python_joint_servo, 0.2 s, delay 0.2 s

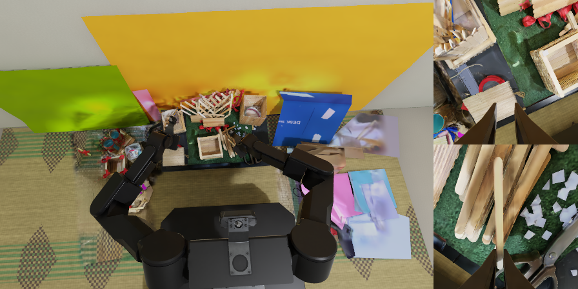R joints -51 25 78 -81 -59 -15 68, 461 -87 46, 13 12 -98, 65 -76 -1, 7. L joints 40 -43 -47 96 60 14 -71, 489 226 161, 34 -24 -91, -40 -91 9, 19. Camera 58 57 1240, 35 -2 -94, -6 -100 0
right.servo_j([-0.883, 0.439, 1.368, -1.420, -1.034, -0.261, 1.192])
right.gripper.move(0.007)
left.servo_j([0.702, -0.748, -0.824, 1.669, 1.048, 0.253, -1.241])
left.gripper.move(0.019)

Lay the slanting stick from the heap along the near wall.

right.servo_j([-0.975, 0.455, 1.374, -1.561, -1.034, -0.218, 1.294])
right.gripper.move(0.000)
